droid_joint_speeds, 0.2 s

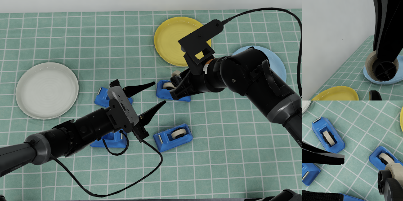R joints 30 80 -67 9 52 -11, 292 -98 228, 40 36 -84, 57 -82 -8, 11. L joints -43 88 -34 20 -47 9, 262 -33 201, 54 -84 -11, -81 -48 -33, 43. Camera -1 0 858, 35 -3 -93, -3 -100 3

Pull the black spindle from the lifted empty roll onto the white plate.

[0.00, 0.00, 0.00, 0.00, 0.00, 0.00, 1.00, 0.00, 0.00, 0.00, 0.00, 0.00, 0.00, 0.57]
